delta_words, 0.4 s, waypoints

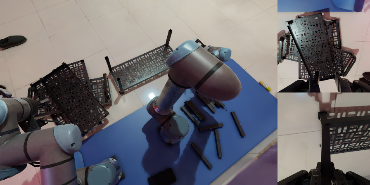R 342 827 700, -45 61 65, -87 -16 -46, 21. L -423 581 190, -25 89 38, -86 -3 -50, 36. Camera 1003, 0 92 40, 100 0 0

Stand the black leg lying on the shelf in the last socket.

R left 1 up 1 near 8 tipaway 5 tipright 1 close 21 L open 1
